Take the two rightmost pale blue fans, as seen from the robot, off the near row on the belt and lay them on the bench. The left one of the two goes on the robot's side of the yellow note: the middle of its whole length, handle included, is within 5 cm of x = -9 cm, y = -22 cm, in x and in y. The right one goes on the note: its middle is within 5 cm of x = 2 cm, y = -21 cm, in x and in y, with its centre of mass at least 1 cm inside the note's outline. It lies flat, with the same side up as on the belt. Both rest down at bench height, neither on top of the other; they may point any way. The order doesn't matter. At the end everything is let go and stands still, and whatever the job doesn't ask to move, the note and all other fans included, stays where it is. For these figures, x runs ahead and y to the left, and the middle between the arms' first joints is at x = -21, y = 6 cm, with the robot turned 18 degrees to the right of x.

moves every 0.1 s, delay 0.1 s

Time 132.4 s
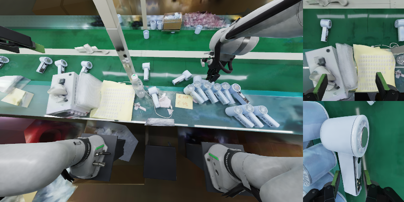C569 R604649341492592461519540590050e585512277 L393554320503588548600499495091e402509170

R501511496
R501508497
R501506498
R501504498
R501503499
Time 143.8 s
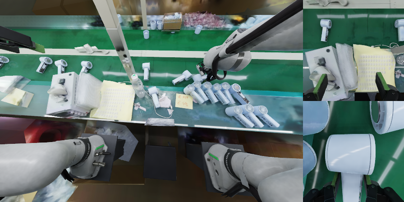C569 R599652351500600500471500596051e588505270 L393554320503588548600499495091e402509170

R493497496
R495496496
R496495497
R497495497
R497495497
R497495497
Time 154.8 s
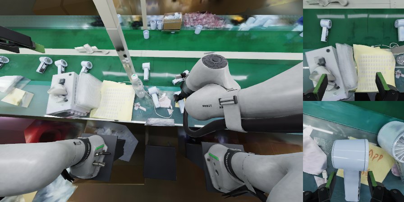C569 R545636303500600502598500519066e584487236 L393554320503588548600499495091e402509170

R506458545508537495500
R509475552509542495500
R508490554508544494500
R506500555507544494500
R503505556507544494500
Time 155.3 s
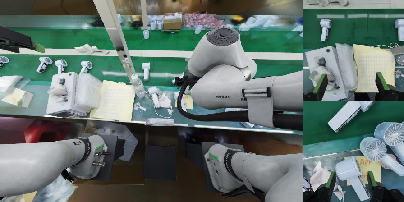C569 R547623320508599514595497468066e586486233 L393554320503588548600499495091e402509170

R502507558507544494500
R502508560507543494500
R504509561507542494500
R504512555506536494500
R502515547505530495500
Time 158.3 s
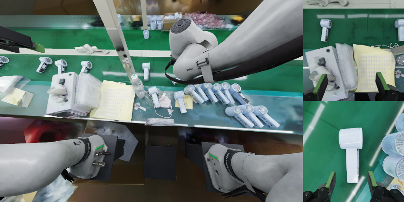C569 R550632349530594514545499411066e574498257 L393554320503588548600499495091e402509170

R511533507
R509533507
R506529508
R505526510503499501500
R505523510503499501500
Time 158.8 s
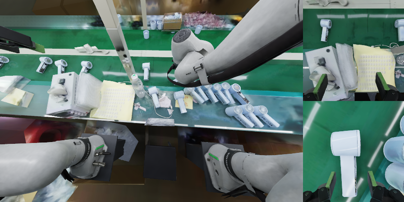C569 R554642349530595512545497411066e572502262 L393554320503588548600499495091e402509170

R504521510503499501500
R503518510503499501500
R502516510503499501500
R502515509503499501500
R502514509503500501500
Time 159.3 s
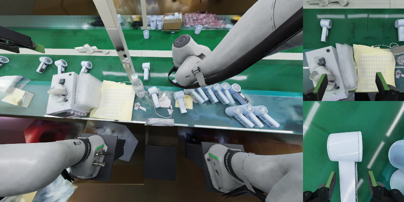C569 R555647350530595512545497411066e571505265 L393554320503588548600499495091e402509170

R502515509503500501500
R502512508503500501500
R501510508503500501500
R500507507503500501500
R500506507503500501500
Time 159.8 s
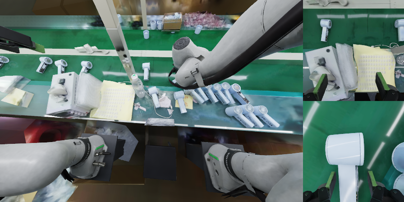C569 R556650350530595512545497411066e570506266 L393554320503588548600499495091e402509170

R500505506503500501500
R500505506503500501500
R500505504
R499504502
R498502501
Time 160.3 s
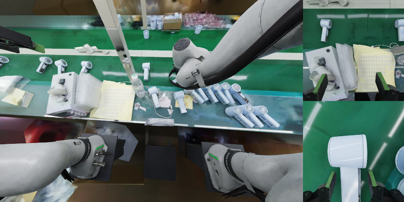C569 R557651352530594514546499411066e570507267 L393554320503588548600499495091e402509170

R497501500
R498499500
R499499500
hold
hold
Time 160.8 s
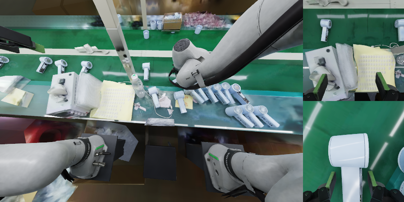C569 R556651352529595515545500411066e570507268 L393554320503588548600499495091e402509170

hold
R500499499500500500460
R500500499500500500460
R500499499500500500460
R500499499500500500460
R500499499500500500460
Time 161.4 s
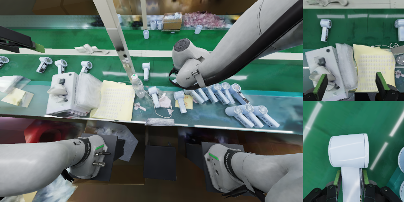C569 R556651352529595515545500411038e571507268 L393554320503588548600499495091e402509170

R500499499500500500463
R500499499500500500463
R500500499500500500463
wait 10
R500489499
R500478499
R500462499
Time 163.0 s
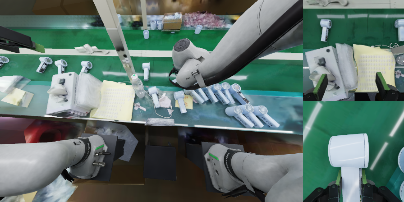C569 R556651352529595515545500411038e571506266 L393554320503588548600499495091e402509170

R501448498
R504431490499501500490
R505421483497503500490
R508431457496506500490
R511445433496508500490
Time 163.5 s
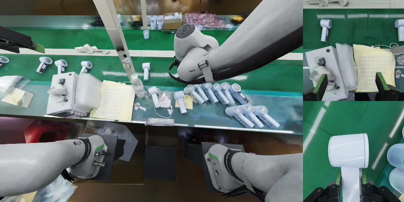C569 R556631352530594516542502409038e576498257 L393554320503588548600499495091e402509170

R513467413496510500490
R514482401496512501490
R514490397496514501490
R514491398497515501490
R514490400497515501490
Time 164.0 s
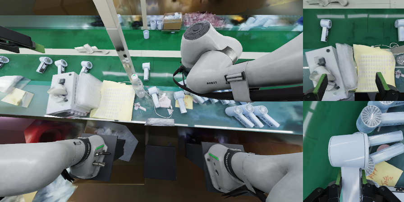C569 R560625321532594508529498404038e584487237 L393554320503588548600499495091e402509170

R514489401498516501490
R513488402498515501490
R513488403499515501490
R512499410499514501490
R512510416499513501490
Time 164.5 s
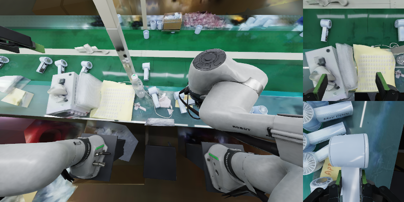C569 R564625287533594500512496401038e593483219 L393554320503588548600499495091e402509170

R509524440499510501490
R504534462499508501490
R498536483500506502490
R496535495499504502490
R496530502
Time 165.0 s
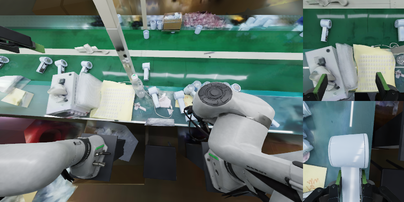C569 R567636270533594498503497400038e595483214 L393554320503588548600499495091e402509170

R496527505
R496518506
R495510507
R495504508
R495501509
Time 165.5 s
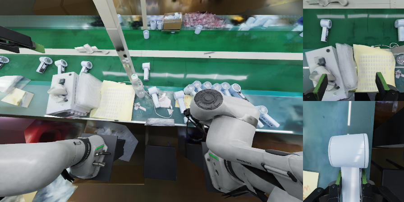C569 R567642269533594496502495400038e589484222 L393554320503588548600499495091e402509170

R495500509
R495500508
R496500507
R498501504
R499501502
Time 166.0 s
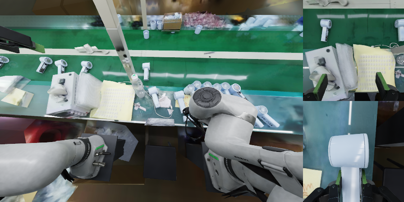C569 R566642271532595496501496400038e588484223 L393554320503588548600499495091e402509170

hold
hold
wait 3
R500502500
R500505501
R500506501
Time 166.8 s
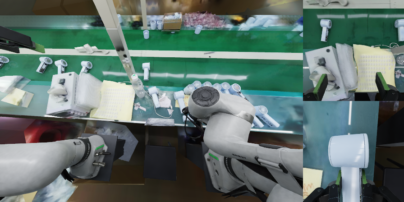C569 R566643272532595496502496400038e588484225 L393554320503588548600499495091e402509170

R500509500
R500510501
R500509501
R499510502
R499510502
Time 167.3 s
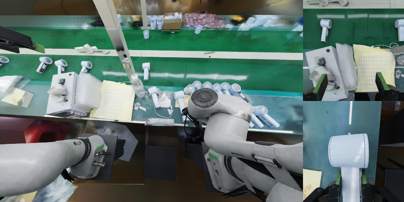C569 R566645272532595496502496400038e586485228 L393554320503588548600499495091e402509170

R499509502
R500500500
R500500500500500500490
hold
hold
R500500500500500500519
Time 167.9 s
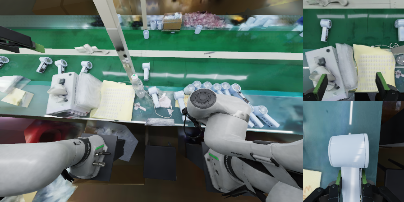C569 R566646272533595497502496400038e586485229 L393554320503588548600499495091e402509170

R500500500500500500519
R500500500500500500519
R500500500500500500512
hold
hold
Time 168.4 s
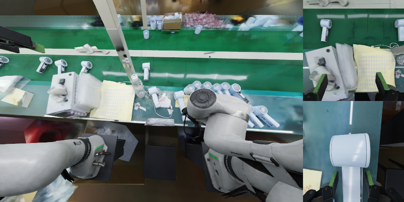C569 R566646272532595497502496400057e586485228 L393554320503588548600499495091e402509170

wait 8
R501490499
R501480499
R501465499
R501452499
R502436501
R503425503
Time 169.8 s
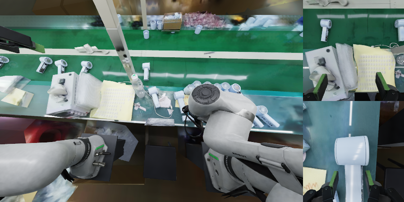C569 R566637274534594496500496400057e591484219 L393554320503588548600499495091e402509170

R506421512
R509422520499498502500
R511435524498498503500
R512449525497499503500
R511463521496500503500
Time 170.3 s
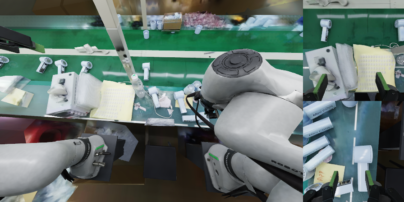C569 R570612283534594500501500400057e602485200 L393554320503588548600499495091e402509170

R509473517496499502500
R507479513496499501500
R506483510496499501500
R504487505496498501500
R503491502496498501500
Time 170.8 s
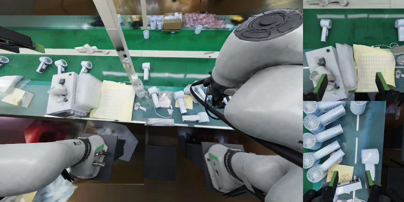C569 R573605289533594500500500400057e604486198 L393554320503588548600499495091e402509170

R501494499496498500500
R501496498496498500500
R501496498496498500500
R500496498496498500500
R499497498497499501500
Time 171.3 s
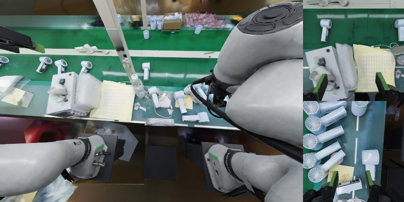C569 R574604290533594499502498400057e604486198 L393554320503588548600499495091e402509170

R498499498
R497500498
R496501497
R496501497
R497501498
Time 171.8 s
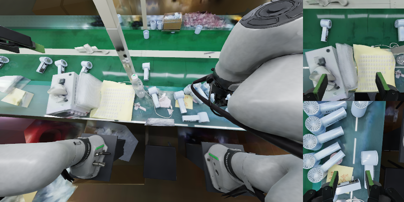C569 R574603290533594497502496400057e604486198 L393554320503588548600499495091e402509170

R498501499
hold
hold
hold
hold
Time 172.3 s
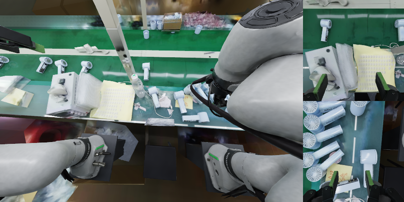C569 R573603289532595497502496400057e604486198 L393554320503588548600499495091e402509170

hold
hold
hold
hold
hold
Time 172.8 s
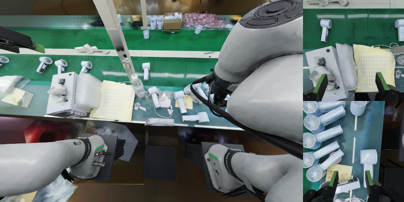C569 R573603289532595497502496400057e604486198 L393554320503588548600499495091e402509170

hold
hold
hold
hold
hold
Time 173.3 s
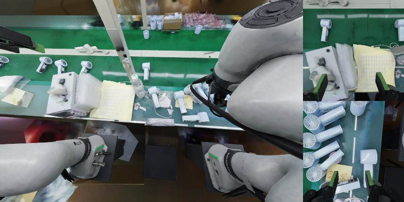C569 R573603289532595497502496400057e604486198 L393554320503588548600499495091e402509170

done
